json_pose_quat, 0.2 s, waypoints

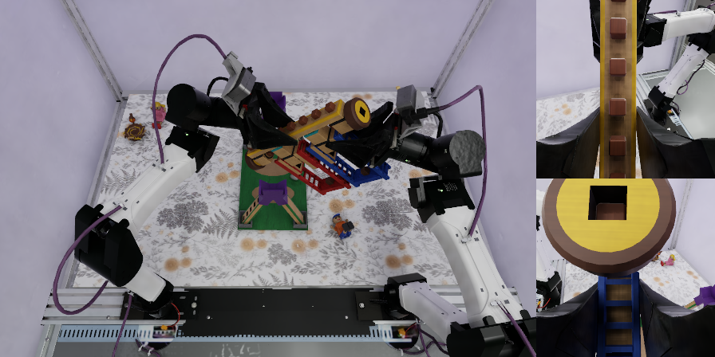R 221 -105 435, 23 95 21, 97 -24 3, 31. L 241 -29 423, -26 -95 14, -97 26 -3, 31. Camera -169 11 944, 51 1 -86, 1 -100 -1
{"right": {"position": [0.221, -0.105, 0.435], "rotation": [0.469, -0.488, -0.398, -0.619], "gripper": 0.031}, "left": {"position": [0.241, -0.029, 0.423], "rotation": [0.595, 0.390, -0.525, 0.466], "gripper": 0.031}}

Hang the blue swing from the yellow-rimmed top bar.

{"right": {"position": [0.228, -0.105, 0.406], "rotation": [0.490, -0.532, -0.375, -0.580], "gripper": 0.000}, "left": {"position": [0.230, -0.022, 0.450], "rotation": [0.579, 0.347, -0.537, 0.506], "gripper": 0.000}}
